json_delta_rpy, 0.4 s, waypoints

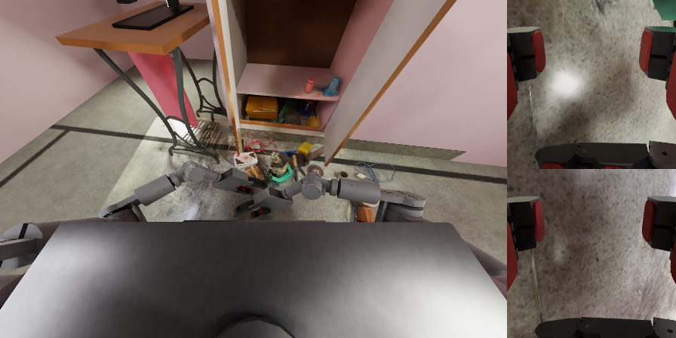R 361 52 88, -11 65 -75, -4 75 66, 106. L 518 -24 93, 11 -68 -73, -3 -73 68, 106. Base. Camera 139 1 931, 54 0 -84, 0 -100 0

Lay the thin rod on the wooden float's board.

{"right": {"position": {"x": 0.4, "y": 0.2, "z": 0.2}, "rotation": {"roll": 0.0, "pitch": -0.2, "yaw": 0.0}}, "left": {"position": {"x": -0.6, "y": 0.0, "z": -0.4}, "rotation": {"roll": 0.1, "pitch": 0.3, "yaw": 0.1}}, "base": {"forward": 6.6, "left": 4.6, "turn_left": 0.0}}
